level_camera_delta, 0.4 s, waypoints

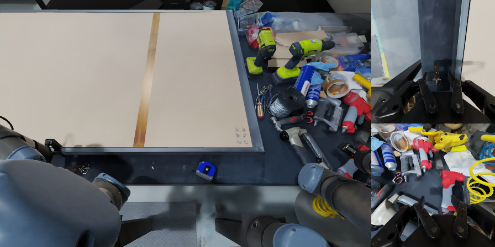R 645 627 190, 46 80 38, 66 -2 -75, 74. L -485 662 166, 0 100 0, -1 0 100, 60. Camera 692, 1 89 46, 100 -1 0

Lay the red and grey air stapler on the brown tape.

R532512458503515499499 L500500500499500499501
